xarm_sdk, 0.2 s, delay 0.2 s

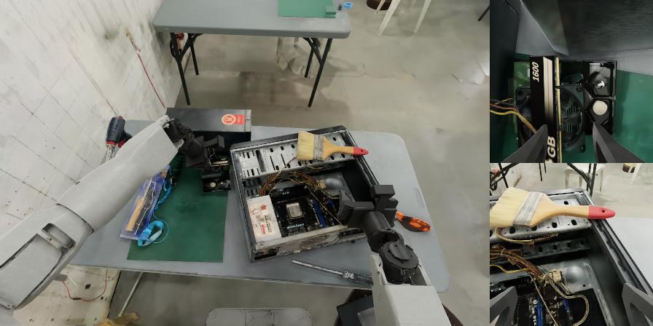R 441 -254 223, 92 -3 -39, -2 -100 2, 89. L 618 193 108, 6 -38 -92, -99 -12 -2, 39. Base. Head 0 58. Camera 160 59 840, 53 0 -85, 0 -100 -1
right.set_servo_cartesian([441.4, -253.9, 222.6, 176.6, -67.0, 2.1])
right.set_gripper_position(842)
left.set_servo_cartesian([618.3, 193.0, 107.6, -178.9, -22.4, -83.8])
left.set_gripper_position(367)
base.move(0.0, 0.0, 0.0)
head.move(0.0, 58.0)

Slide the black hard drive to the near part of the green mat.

right.set_servo_cartesian([441.4, -253.9, 222.6, 176.7, -66.9, 2.0])
left.set_servo_cartesian([575.9, 196.8, 97.7, -179.5, -14.9, -85.3])
left.set_gripper_position(252)
